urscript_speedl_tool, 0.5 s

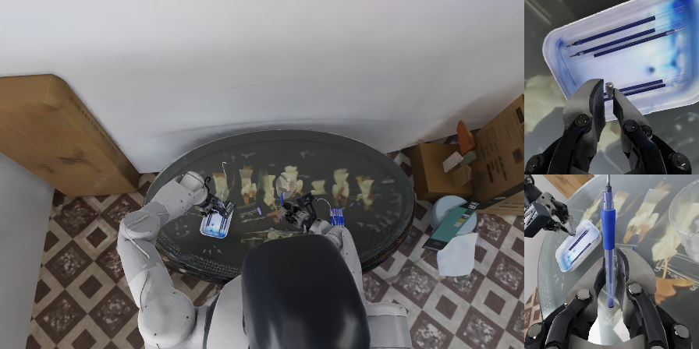R 102 1226 410, -76 27 59, 64 51 58, 8. L -178 1326 426, 28 96 -7, -47 7 -88, 6. Camera 1379, 2 91 41, 100 -2 0

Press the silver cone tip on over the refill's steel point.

speedl(in_tool([0.000, 0.000, 0.000, 0.00, 0.00, 0.00]), a=5) # right
rq_move(255) # right
speedl(in_tool([-0.001, -0.001, -0.002, -0.01, 0.01, -0.01]), a=5) # left
rq_move(255) # left
